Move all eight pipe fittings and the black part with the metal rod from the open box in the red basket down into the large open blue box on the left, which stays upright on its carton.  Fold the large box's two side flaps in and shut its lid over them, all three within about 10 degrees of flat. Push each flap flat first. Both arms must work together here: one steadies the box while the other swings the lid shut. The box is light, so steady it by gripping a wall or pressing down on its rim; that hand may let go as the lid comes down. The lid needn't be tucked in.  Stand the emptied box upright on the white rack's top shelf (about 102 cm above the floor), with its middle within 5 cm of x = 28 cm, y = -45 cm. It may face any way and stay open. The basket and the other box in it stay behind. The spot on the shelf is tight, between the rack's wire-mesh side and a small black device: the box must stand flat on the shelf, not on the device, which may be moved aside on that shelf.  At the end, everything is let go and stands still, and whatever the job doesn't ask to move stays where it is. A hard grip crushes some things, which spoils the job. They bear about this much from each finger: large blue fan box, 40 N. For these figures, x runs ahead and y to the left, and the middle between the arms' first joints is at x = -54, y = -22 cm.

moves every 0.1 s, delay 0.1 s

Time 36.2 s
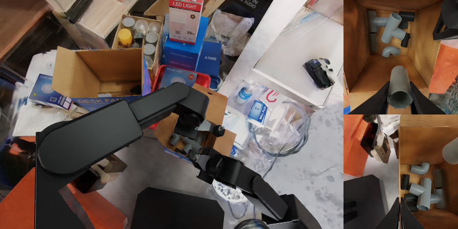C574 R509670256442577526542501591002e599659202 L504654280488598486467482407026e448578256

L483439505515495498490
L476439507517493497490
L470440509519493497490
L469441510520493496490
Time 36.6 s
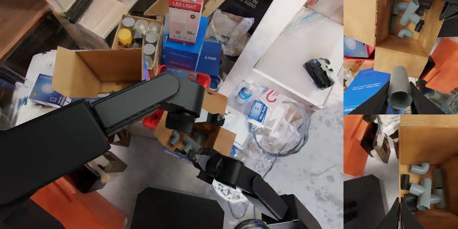C574 R509670256442577526542501591002e599659202 L496631285490599508477506403026e437560248

L460453512517494494490
L451462517516494494490
L445471520515492493490
L445473521515493493490
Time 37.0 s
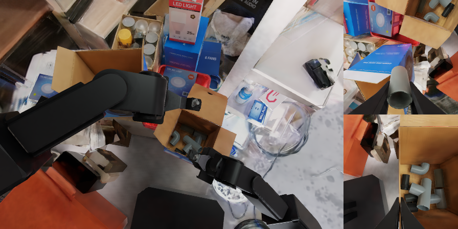C574 R509670256442577526542501591002e599659202 L475612295495593535490535407026e416553236

L446480525514494494490
L447486530512494494490
L451497536505496496490
L451504544500497498490
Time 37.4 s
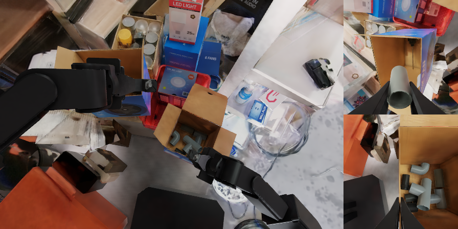C574 R509670256442577526542501591002e599659202 L457607304499587550496550413026e402557231

L453517550498496499490e505522519
L455524550497496499490e510525524
L472541537493497497490
L485553527490496498490
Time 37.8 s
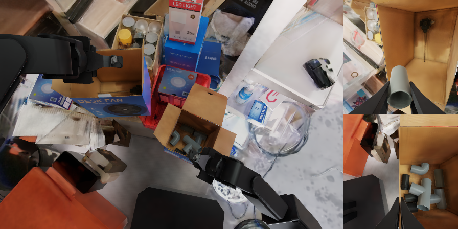C574 R509670256442577526542501591002e599659202 L438614321499588547498547412026e402565235

L497565515488499501490
L502569509488499501490
L502566500487499501490e521533523
L502564495484499501490e524534523
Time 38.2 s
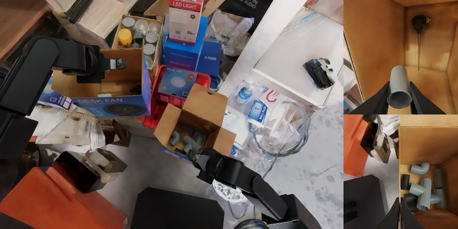C574 R509670256442577526542501591002e599659202 L436638326500594533499533406026e410575245

L506560493483499499490
L509556492483498499490
L508550492488498500490
L505548494492498501490
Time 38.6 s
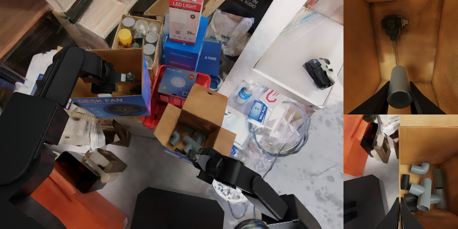C574 R509670256442577526542501591002e599659202 L439661322502599510499510401026e420588253

L503540492494500502490
L504533494495499502490
L507522495496501501490
L505516497
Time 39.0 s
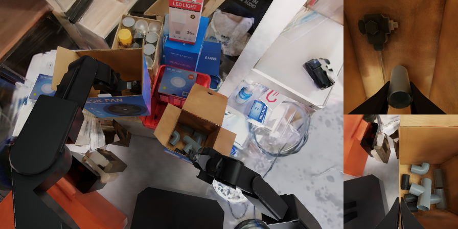C574 R509670256442577526542501591002e599659202 L440676319501600502500502400026e425596256

L503509498
L501506499
L501504499
L501504499
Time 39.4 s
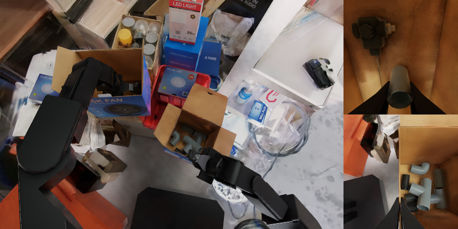C574 R509670256442577526542501591002e599659202 L440677319501600502500502400026e427597256

L503505498
L503505498
L503504498
L503502499
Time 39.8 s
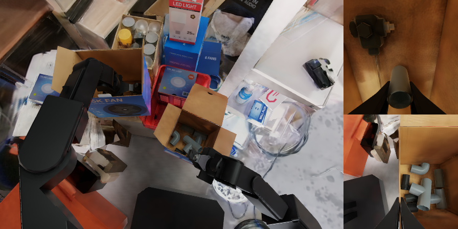C574 R509670256442577526542501591002e599659202 L440678319500600501500501400026e427598257

hold
hold
hold
L500500500500500500514
L500500500500500500514
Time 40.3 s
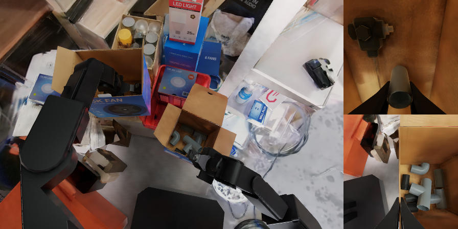C574 R509670256442577526542501591002e599659202 L441678319500600501500501400026e428598257

L500500500500500500513
hold
hold
hold
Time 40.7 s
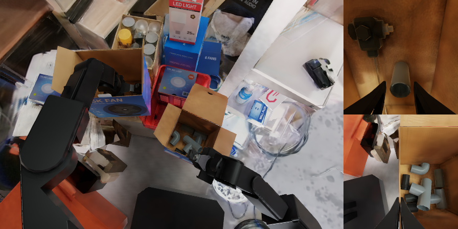C574 R509670256442577526542501591002e599659202 L441678319500600501500501400038e428597257

hold
L498491502501500500500
L497483504502500500500
L492460510506499500500
L490438515510499499500
L485424520517499499500
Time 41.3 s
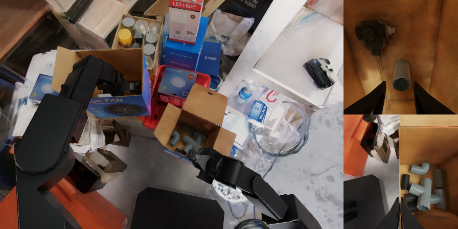C574 R509670256442577526542501591002e599659202 L441671320499600504499504400038e425594255

L487425519522499499500
L496426508519502499500
L503424503516504499500
L506422500515503498500
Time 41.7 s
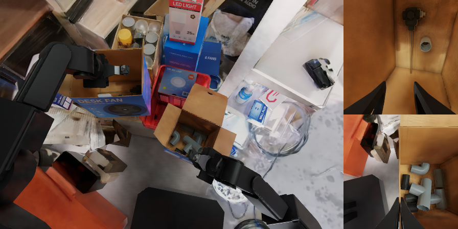C574 R509670256442577526542501591002e599659202 L435641327497595531501531405038e411578246

L504422497514502498500e475476476
L510429484512501499500e472481474
L521437474511500497500
L536454460508504499500
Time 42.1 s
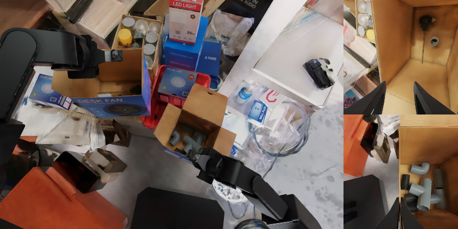C574 R509670256442577526542501591002e599659202 L438618323497590543503543410038e404571239

L545467451505504500500
L550482450502505501500
L554489452501506501500
L556500459494509502500
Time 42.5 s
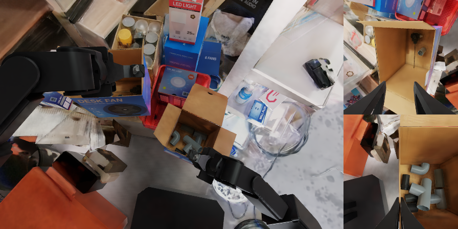C574 R509670256442577526542501591002e599659202 L455608307499588547503547412038e400565234

L563508463488513502500
L564513473487511502500e547477517
L561518476487510501500e550480516
L551523482487508503500
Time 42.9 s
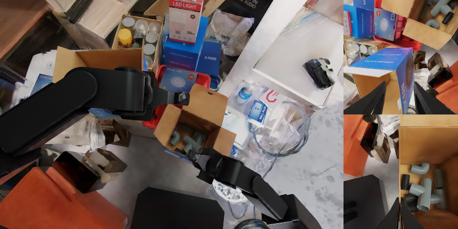C574 R509670256442577526542501591002e599659202 L480614292504596528489529405038e412561239

L550527484486508500500
L541546488483509499509
L533558489481510498509e540526524
L525561494482508498513e537533523
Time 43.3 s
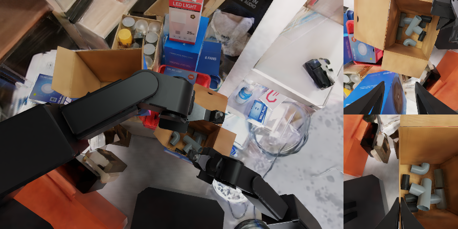C574 R509670256442577526542501591002e599659202 L500628283508600504474506404044e430564248

L521559497483507499509
L517561498487504497507
L510563502492502498500
L503550501496501498500
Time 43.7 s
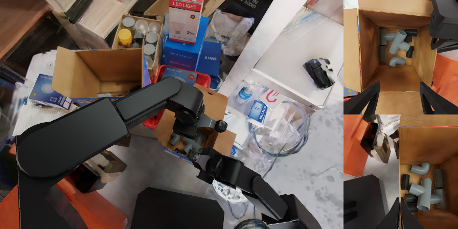C574 R509670256442577526542501591002e599659202 L508654279508598482463486408055e443579256

L503539505
L504521502501500497500
L504512503e497516502
L503503502
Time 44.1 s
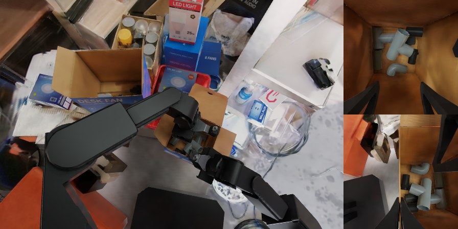C574 R509670256442577526542501591002e599659202 L508670279509598480462485409056e444591259

L502499503
L500496504
L500496504
L500496504
L500496504
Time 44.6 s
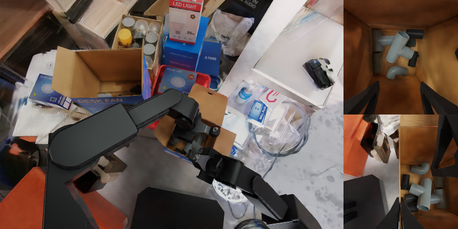C574 R509670256442577526542501591002e599659202 L508671279510597479461485409056e444594259

L501497503
L500498503
L500498502
L500499502
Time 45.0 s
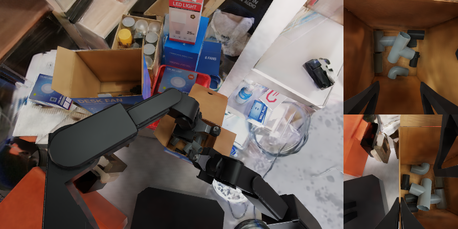C574 R509670256442577526542501591002e599659202 L509671280510597480462485409056e444594259

hold
hold
hold
hold
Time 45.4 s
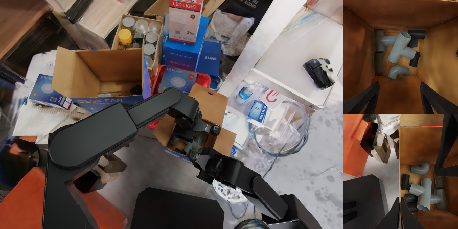C574 R509670256442577526542501591002e599659202 L509670280510597480462486409056e444594259

L499506501
L499513501501501500500
L499530499502504500500
L499544495502506500500
L502548492501509499500
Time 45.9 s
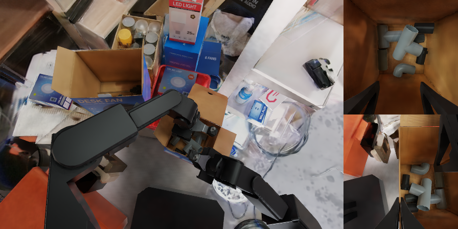C574 R509670256442577526542501591002e599659202 L507677282509599486458491409056e444597259

L506544492502513499500
L508536493503515499500
R498497499 L505536493503515499500e507534498
R499498498 L504535487500516499500e507532497
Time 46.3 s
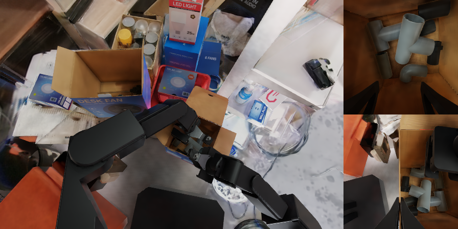C574 R509671256442577526542502591002e599659202 L508694282506600493437498422057e447609259

L505523491499516497500
L505511496502518498500
L504509496502517498500
L502515492501515499500
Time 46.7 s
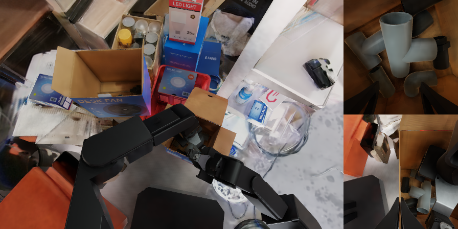C574 R509670256442577526542502591002e599659202 L510699281508599494421502439056e450615259

L501520492501512500500
L498521492500508501500
L495519492499505502500e507499500
L495513494499503502500e505499500
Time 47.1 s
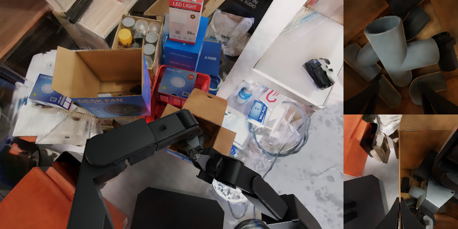C574 R509670256442577526542501591002e599659202 L511704280510599495413506450056e451616259

L495506497500502503500
L498501499500501501460
L497501499500501501460
L497501499500500501460
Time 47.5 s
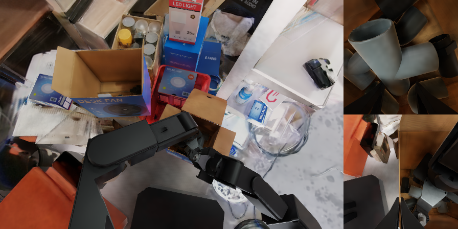C574 R509670256442577526542501591002e599659202 L511706280510599494413506452032e452616259

L497502498500500501469
L498502498500501501469
L499502498500501501469
L498501499
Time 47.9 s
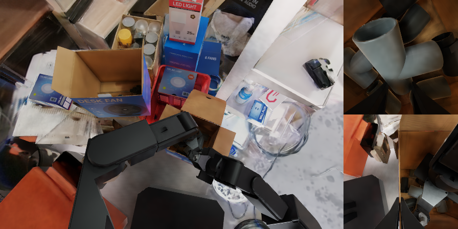C574 R509670256442577526542501591002e599659202 L511706280509599494413505452032e452616259

L498501499
L498502498
L499501498
hold
L500498500499497500490
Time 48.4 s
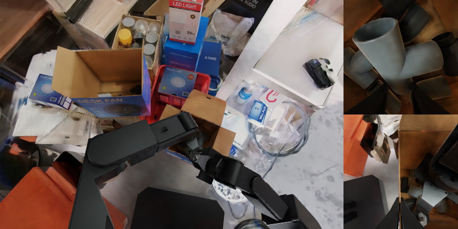C574 R509670256442577526542501591002e599659202 L511706280509599495412505452032e452616259

L499495500499495500490
L500490502498489500490
L501486502496484499490
L500487504497482499490
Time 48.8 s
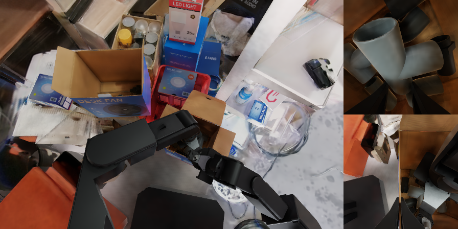C574 R509670256442577526542501591002e599659202 L510703278506600492418500442032e451616259

L498488508498481500490
L500484509497481499490e493491501
L500480509497481499490e493485502
L498472514499482500490
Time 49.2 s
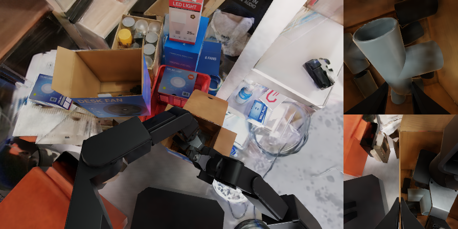C574 R510670256442577526542501591002e599659202 L509699276505599486435493424032e448615259

L500464515499482499490
L499457513498483500490
L498453509497485500490
L497449509499490500490
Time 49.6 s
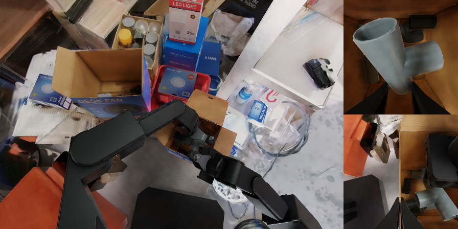C574 R510670256442577526542501591002e599659202 L509684278509598481456487411032e445605259

L498446507499493500490
L501445506500495500490
L502445506502497500490e494465496
L501445506e495463494
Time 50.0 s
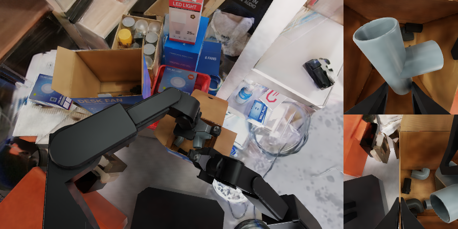C574 R510670256442577526542501591002e599659202 L508667279508597479462483409032e443593259

L499445505
L489438510510495501490
L482434512516491502490
L476430509518492501490e470441474
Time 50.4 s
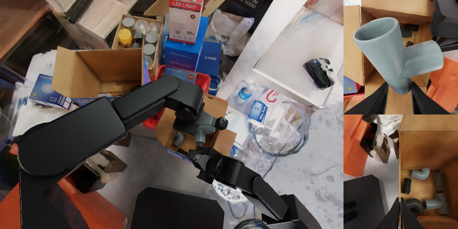C574 R509670256442577526542501591002e599659202 L505642282507599490470492405031e439575254

L477431507517493500490e474443470
L471436509518493502490
L466440511518492501490
L455452514516491499490
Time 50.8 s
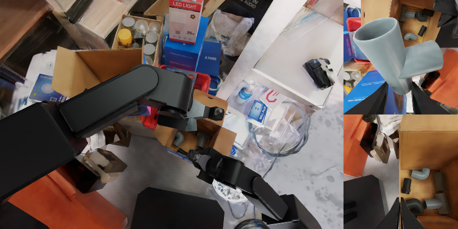C574 R509670256442577526542501591002e599659202 L493618287503599515480515403031e426557243

L448458516516492498490e456482469
L443466518515492497490e455490470
L441469518515492498490
L442474520515492497490
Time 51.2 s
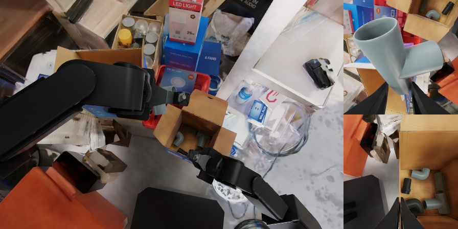C574 R509670256442577526542501591002e599659202 L470606294500593536490536407031e411552232

L443476523515492497490
L447484530509494496490
L451490538505496496490
L453499551503495496490
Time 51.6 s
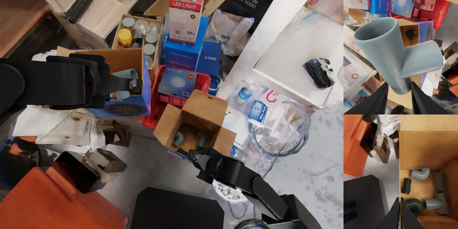C574 R509670256442577526542501591002e599659202 L450602303498588547492547412031e400556227

L457512554500495495490
L464527550497494496490e512528528
L475535543496496496490e517529531
L493549528494498495490
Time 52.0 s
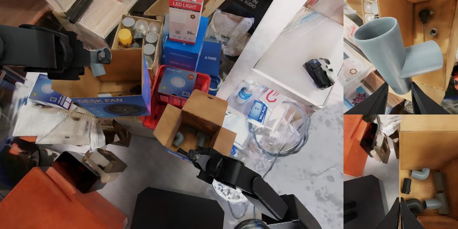C574 R509670256442577526542501591002e599659202 L432614323497590544494544410031e402565235

L499557516493497496490
L502562508492499498490
L504564506491499497490
L503559501489499497490
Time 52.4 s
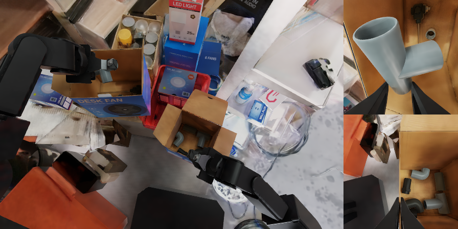C574 R509670256442577526542501591002e599659202 L431636326498594533497533406031e407575243

L500556496487498497490e520532520
L497552496487498498490e523531519
L498551494486497495490
L500545496491497496490
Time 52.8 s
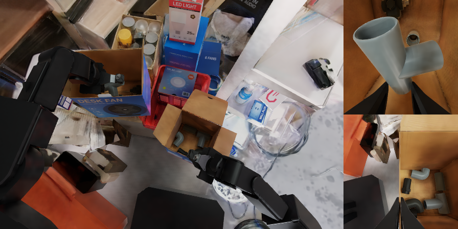C574 R509670256442577526542501591002e599659202 L429662321501600509495509401031e415588251

L500542499496496497490
L499536496497498497490
L499531497497498498490
L502521499
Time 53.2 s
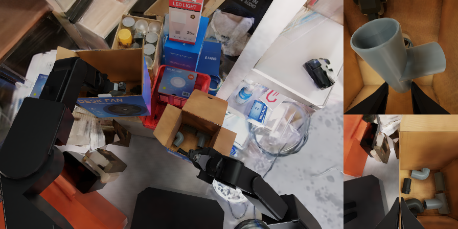C574 R509670256442577526542501591002e599659202 L428674319504600504498504400031e420595254

L504521498498500500490
L504516497e510508504
L505511498499500499473
L505507499499501500474
